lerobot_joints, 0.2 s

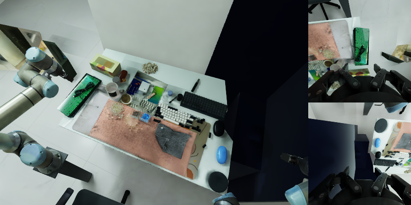R joints 44 -128 110 -95 -72 -42, 367 -652 441, 48 -3 -88, 0 100 -4, 88. L joints 76 -103 112 -114 -86 -1, 482 631 302, 26 2 -97, 19 98 7, 88. Camera -6 -126 1307, 44 15 -88, 33 -94 0
{"right_j1.pos": 44.3, "right_j2.pos": -128.1, "right_j3.pos": 110.4, "right_j4.pos": -95.4, "right_j5.pos": -71.6, "right_j6.pos": -41.7, "right_grip.pos": 100, "left_j1.pos": 76.2, "left_j2.pos": -102.5, "left_j3.pos": 111.7, "left_j4.pos": -114.2, "left_j5.pos": -86.0, "left_j6.pos": -0.6, "left_grip.pos": 100}

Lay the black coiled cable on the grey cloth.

{"right_j1.pos": 44.3, "right_j2.pos": -128.1, "right_j3.pos": 110.4, "right_j4.pos": -95.4, "right_j5.pos": -71.6, "right_j6.pos": -41.7, "right_grip.pos": 100, "left_j1.pos": 77.8, "left_j2.pos": -88.6, "left_j3.pos": 110.8, "left_j4.pos": -119.8, "left_j5.pos": -88.2, "left_j6.pos": 7.2, "left_grip.pos": 100}
